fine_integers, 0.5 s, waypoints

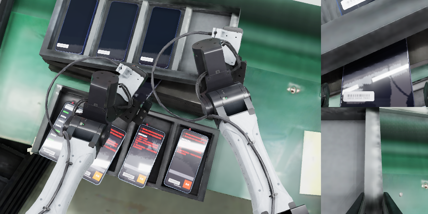R 442 -216 238, 64 -34 -69, -32 -93 16, 19. L 411 15 156, 53 -46 -72, -65 -76 0, 98. Camera 115 -22 1134, 24 -3 -97, -11 -99 0
44218,-21577,23820,26347,-3530,10654,1853,41052,1529,15551,25213,-9398,10273,9818

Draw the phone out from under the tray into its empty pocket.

44532,-21766,26334,25688,-3034,11340,0,41359,1367,14710,25209,-9309,10360,9820
